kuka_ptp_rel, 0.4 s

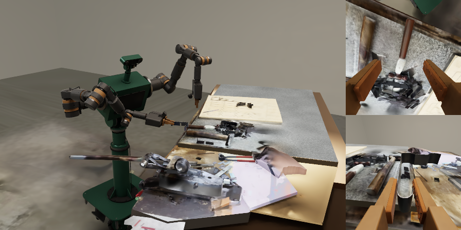R joints 32 87 129 111 -15 -76 -41, 583 -11 108, 85 51 -14, 52 -86 2, 16. L joints -83 89 71 -69 10 -84 -65, 579 211 169, 0 0 -100, -74 67 0, 46. Base. Camera 1774 -1208 774, -66 67 -34, 71 70 0

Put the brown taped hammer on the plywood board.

R: PTP_REL {A1 -1.48, A2 -8.41, A3 -4.85, A4 3.70, A5 -0.49, A6 -8.01, A7 0.72}
R: GRIP(0.0)
L: PTP_REL {A1 5.84, A2 -3.98, A3 1.01, A4 2.43, A5 4.01, A6 2.54, A7 11.46}
L: GRIP(47.0)
